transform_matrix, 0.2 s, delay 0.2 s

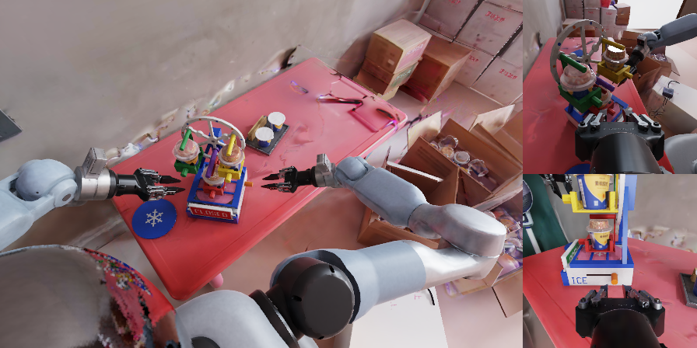R 378 -412 62, 64 64 -42, 71 -71 -1, 29. L 434 -154 222, -11 -77 -63, -99 10 5, 32. Camera -22 -100 883, 44 -33 -83, -59 -81 0
right matrix: 0.304 0.707 0.639 0.378 0.295 -0.707 0.642 -0.412 0.906 -0.006 -0.423 0.062; gripper: 0.029
left matrix: -0.023 -0.993 -0.113 0.434 -0.631 0.102 -0.769 -0.154 0.776 0.053 -0.629 0.222; gripper: 0.032

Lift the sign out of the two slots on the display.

right matrix: 0.304 0.706 0.640 0.378 0.294 -0.708 0.642 -0.411 0.906 -0.007 -0.423 0.062; gripper: 0.030
left matrix: -0.193 -0.924 -0.330 0.430 -0.695 0.366 -0.619 -0.144 0.693 0.110 -0.712 0.167
